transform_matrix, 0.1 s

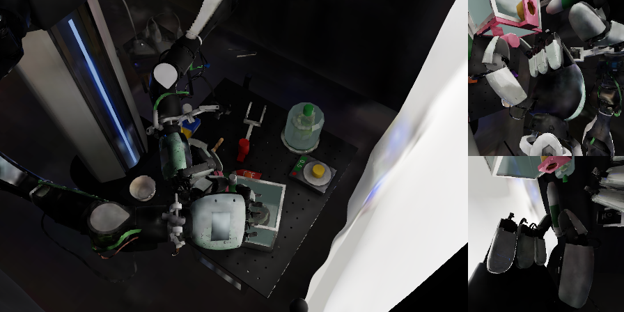R 548 -147 257, -26 96 -12, -96 -27 -1, 13, tips 43 93 66, 44 52 71, 24 75 5, 38 75 -8, 53 71 -22. L 480 -114 161, 44 22 -87, 44 -90 0, 20, tips 22 -95 74, 22 -49 75, 16 -73 12, 32 -74 0, 49 -73 -10. Camera 724 -396 902, -28 41 -87, 82 57 0
right matrix: 0.037 -0.964 -0.263 0.548 -0.115 -0.265 0.957 -0.147 -0.993 -0.005 -0.121 0.257; gripper: 0.013; thumb: 0.043 0.093 0.066; index: 0.044 0.052 0.071; middle: 0.024 0.075 0.005; ring: 0.038 0.075 -0.008; little: 0.053 0.071 -0.022
left matrix: 0.781 0.439 0.445 0.480 0.381 -0.899 0.216 -0.114 0.494 0.000 -0.869 0.161; gripper: 0.020; thumb: 0.022 -0.095 0.074; index: 0.022 -0.049 0.075; middle: 0.016 -0.073 0.012; ring: 0.032 -0.074 0.000; little: 0.049 -0.073 -0.010

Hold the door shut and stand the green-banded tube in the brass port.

right matrix: 0.036 -0.964 -0.263 0.547 -0.115 -0.266 0.957 -0.140 -0.993 -0.005 -0.121 0.251; gripper: 0.000
left matrix: 0.780 0.440 0.444 0.480 0.383 -0.898 0.217 -0.114 0.494 0.001 -0.869 0.161; gripper: 0.000
